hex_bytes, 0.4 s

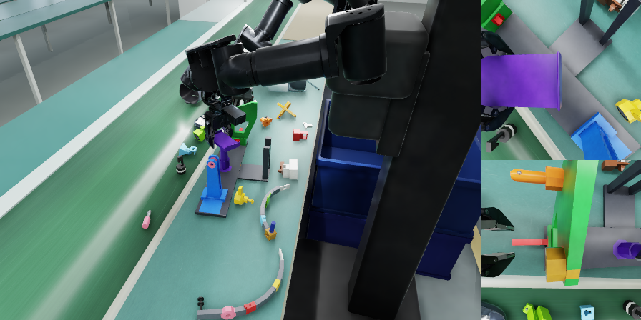R 4 694 1310, -4 96 -26, -99 0 16, 32. L -77 677 1082, 0 100 1, -79 0 -61, 60. Camera 788, 0 57 82, 100 0 0

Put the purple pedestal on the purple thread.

800800800800800800B267FE7FE80280580B8348D0
